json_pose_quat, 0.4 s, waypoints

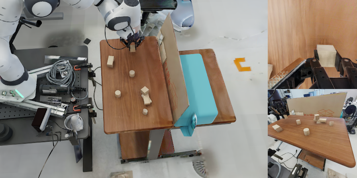R 593 212 44, 1 2 -100, 100 3 1, 31. Camera 550 -757 1226, 3 51 -86, 100 -5 0
{"arm": {"position": [0.593, 0.212, 0.044], "rotation": [0.002, -0.696, -0.717, -0.012], "gripper": 0.031}}

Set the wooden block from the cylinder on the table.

{"arm": {"position": [0.601, 0.207, 0.022], "rotation": [0.000, -0.711, -0.704, 0.002], "gripper": 0.000}}
